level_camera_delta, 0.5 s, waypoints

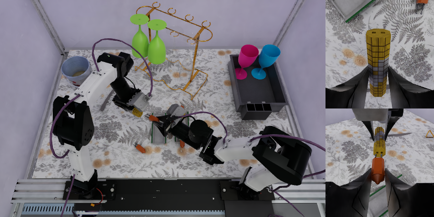R -30 781 403, -82 1 57, 57 -1 82, 20. L -145 821 485, 33 92 -21, -57 1 -82, 30. Camera 945, -1 86 50, 100 1 0

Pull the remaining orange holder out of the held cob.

R507512495497500497480 L500500500500500500485
